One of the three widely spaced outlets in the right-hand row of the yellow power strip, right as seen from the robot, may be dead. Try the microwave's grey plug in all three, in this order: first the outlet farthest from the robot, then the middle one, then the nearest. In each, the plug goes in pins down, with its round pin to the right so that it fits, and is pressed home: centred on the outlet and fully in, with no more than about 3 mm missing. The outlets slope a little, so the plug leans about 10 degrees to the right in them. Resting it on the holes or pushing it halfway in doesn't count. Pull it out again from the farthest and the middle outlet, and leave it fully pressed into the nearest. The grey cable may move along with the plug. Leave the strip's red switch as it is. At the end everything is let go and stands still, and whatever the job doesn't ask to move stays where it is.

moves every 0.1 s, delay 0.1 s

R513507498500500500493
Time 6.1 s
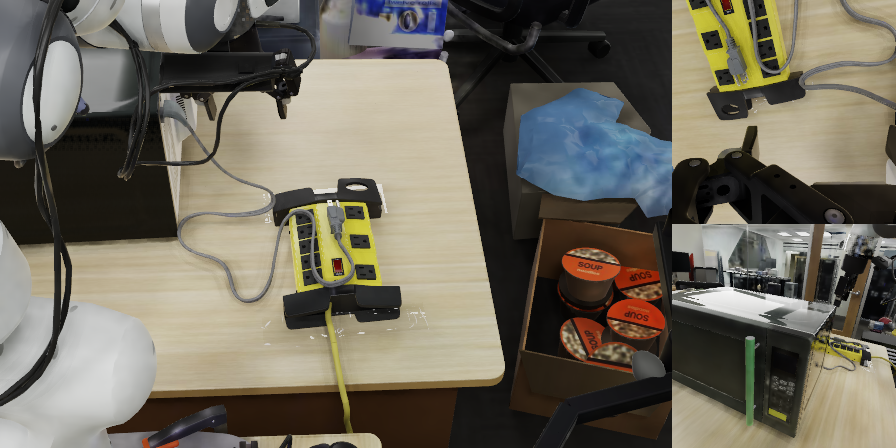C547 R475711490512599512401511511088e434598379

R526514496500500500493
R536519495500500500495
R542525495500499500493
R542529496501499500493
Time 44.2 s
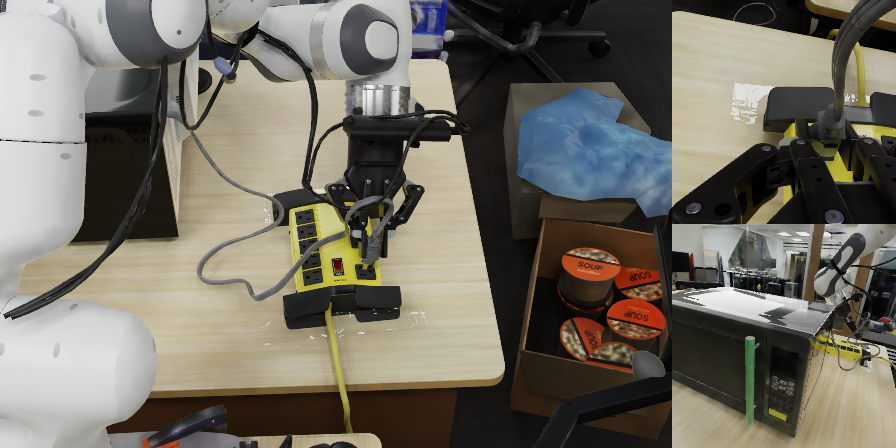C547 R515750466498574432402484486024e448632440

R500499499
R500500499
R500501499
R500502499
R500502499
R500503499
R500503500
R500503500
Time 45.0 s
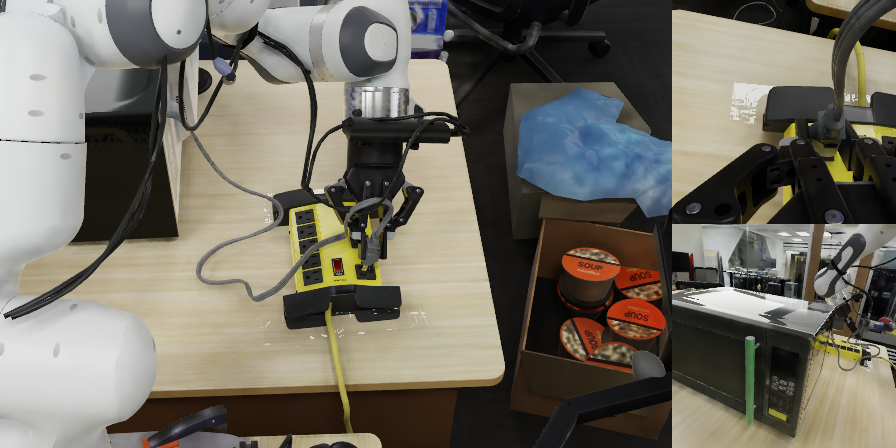C547 R515751465498574432402484486024e448632440

R500503500
R501503500
R501503500
R501503500
R501504501
R500505501
R500506502
R500508502
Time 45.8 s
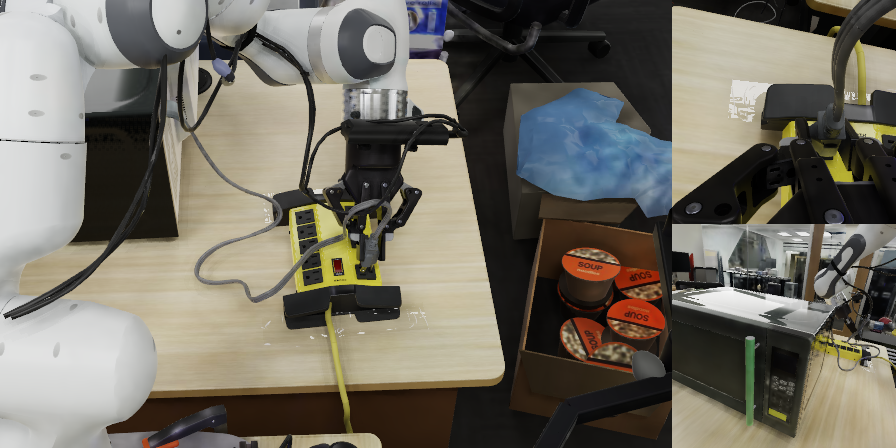C547 R514751466498574433402484485024e448632440

R500510502
R500513501
R499514502
R499513502
R499511502
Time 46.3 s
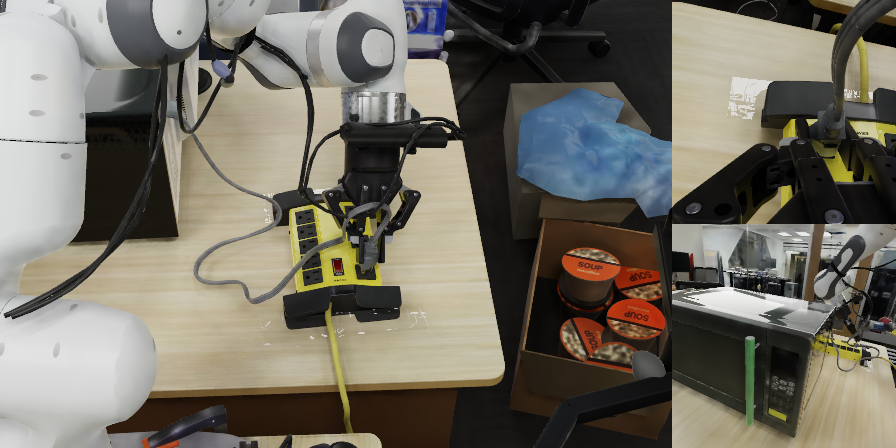C547 R514753465499574432402484485024e448632440

R499509503
R499508503
R499508503
R499508503
R499508503
R499507503
R497513502500501498490
R496519500500501496490
R496519500500501496490
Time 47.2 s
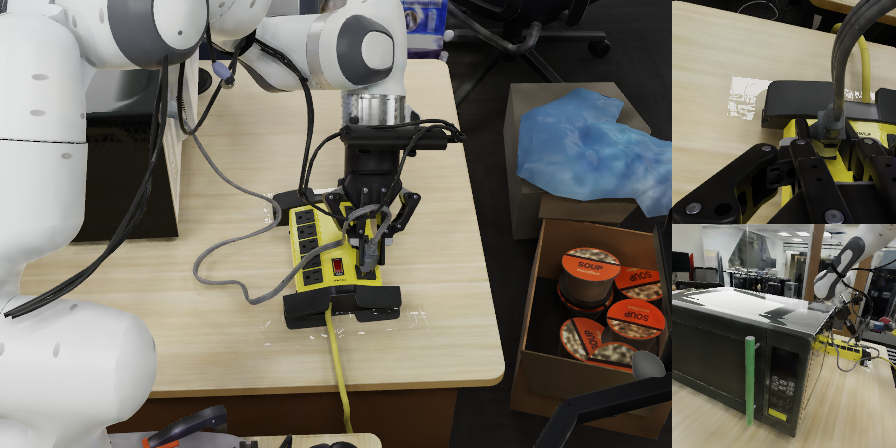C547 R514753465499574432402484485024e448633440

R495521500500501495490
R494524500501501494490
R494525500501502493490
R494525500501502493490
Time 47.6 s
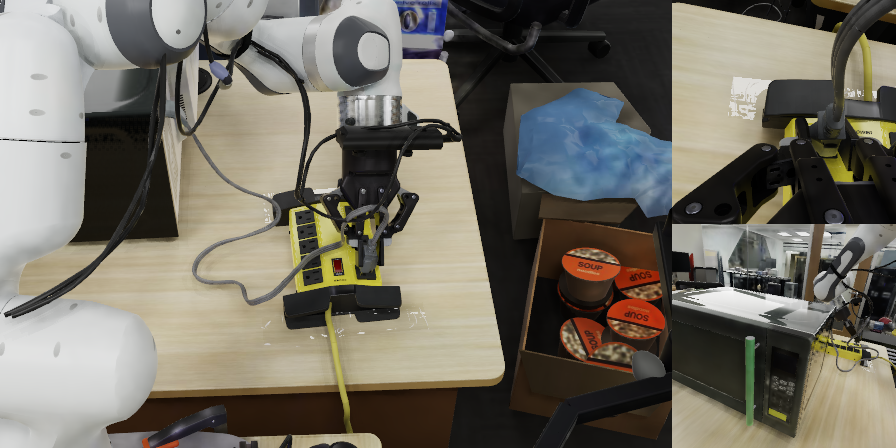C547 R514755465502574432402488485024e447633441

R494520500501501495490
R495520500501501496490
R495520499501501497490
R495520499
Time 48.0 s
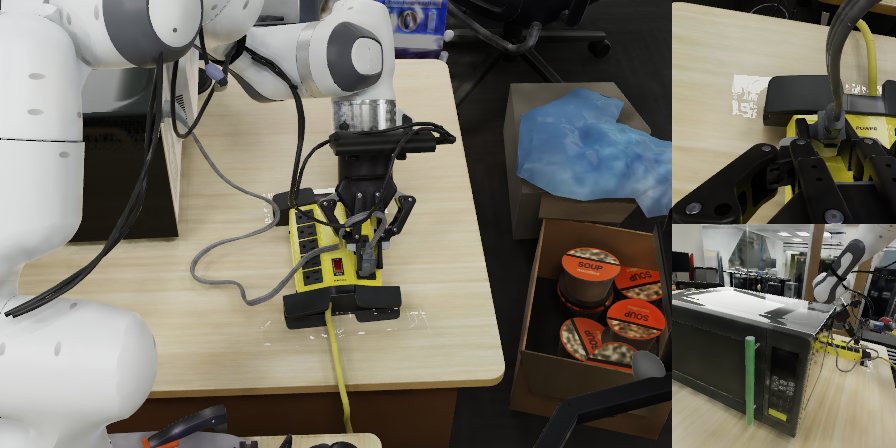C547 R513756465504573432402491485024e446633441

R495521499
R494521500
R494523500
R494525500
R493527500
R493530500
R493529500
R493529500
R493529500
R493529500
R493529500
R493529500
R493529500
R493529500
R497514500
R501499501
R501499500501501499516
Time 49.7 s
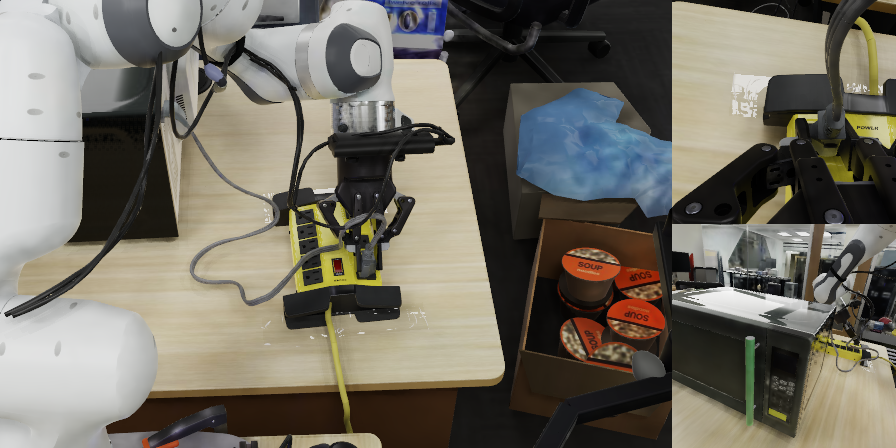C547 R513756465504574432402491485024e446633441

R501499501501501499516
R501499501501501499516
R500499500501502499509
hold
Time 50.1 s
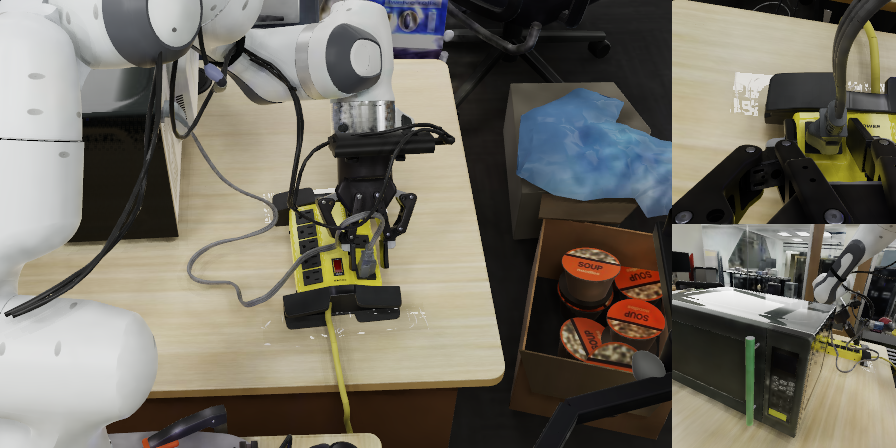C547 R514756466504574433402492484040e446633441

hold
hold
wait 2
R500498499
R500498499
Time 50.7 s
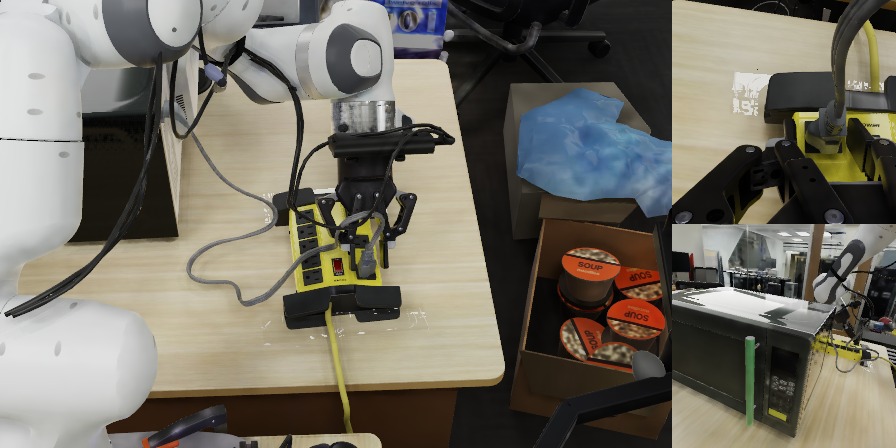C547 R514757466504574433401492486040e446633441

R500493504
R499487509
R498473520500499500512
R497459528499499500512
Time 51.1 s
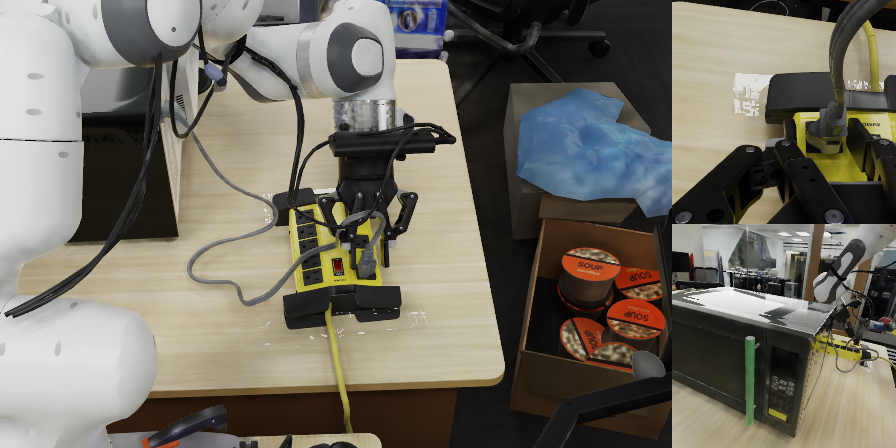C547 R514755467504575434401493486043e446632440

R497449530498500500517
R498446527498500500508
R499447524498500500507
R500449520
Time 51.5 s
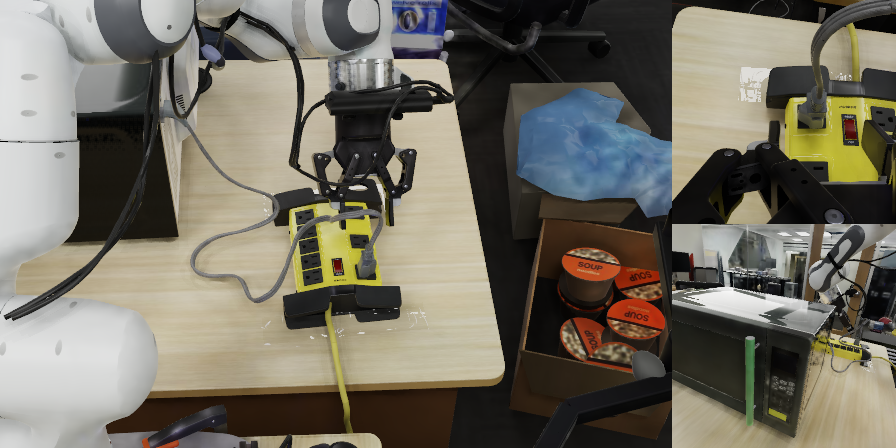C547 R513742475504576435401493486060e445630439

R501463513497499500500
R502476507497499500500
R502488502496498500500
R502493499496498500500
